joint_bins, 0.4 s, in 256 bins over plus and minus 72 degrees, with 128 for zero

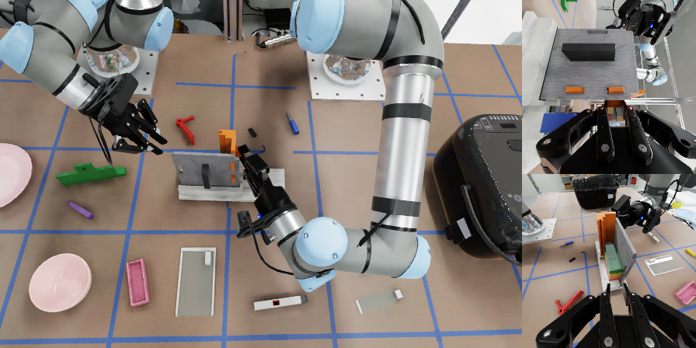R joints 74 -101 138 -126 -48 -93, 401 -163 162, 17 63 -75, 97 -25 1, 27. L joints -97 -143 -65 -154 55 89, 424 31 167, -89 -46 3, 4 0 100, 29. Camera 826 17 823, -47 7 -88, 2 100 7

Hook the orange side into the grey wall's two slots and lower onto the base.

128 128 128 128 128 128 80 128 127 128 129 128 128 1
